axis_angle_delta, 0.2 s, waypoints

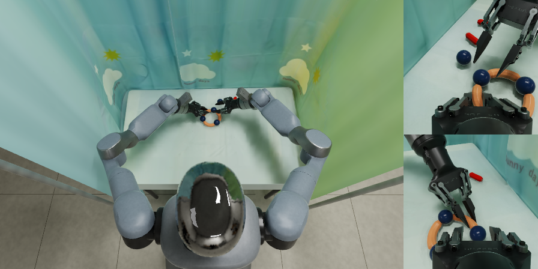R 637 -43 52, 21 72 -66, 96 -29 -1, 47. L 639 2 15, 27 -66 -70, -92 -38 0, 19. Camera -33 7 1215, 40 2 -92, 1 -100 -2

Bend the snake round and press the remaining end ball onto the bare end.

right position: -0.2 -2.0 4.1; rotation: 0.59 -0.62 -0.51 0.6; gripper: 4.8
left position: 0.1 0.1 0.0; rotation: -0.39 -0.50 0.77 0.5; gripper: 0.0
